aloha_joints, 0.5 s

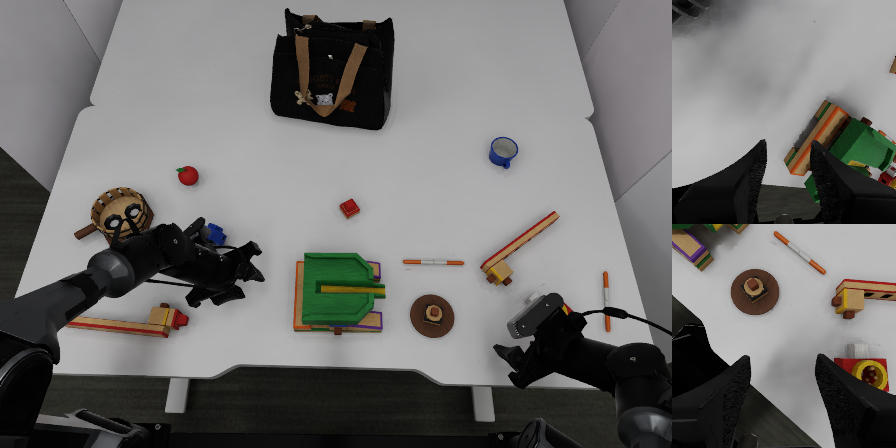R joints -36 57 -17 38 50 -99, 171 -292 106, 39 31 -87, 66 -75 2, 59. L joints -18 89 -42 -36 37 -23, 258 151 82, 10 -41 -91, 53 -75 40, 40. Camera -3 -9 848, 44 1 -90, 3 -100 0
[-0.308, 1.548, -0.740, -0.622, 0.648, -0.405, 0.39, -0.633, 0.988, -0.305, 0.668, 0.867, -1.726, 0.59]

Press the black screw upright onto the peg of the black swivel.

[-0.197, 1.523, -0.669, -0.704, 0.611, -0.660, 0.34, -0.632, 0.986, -0.299, 0.667, 0.880, -1.725, 0.59]
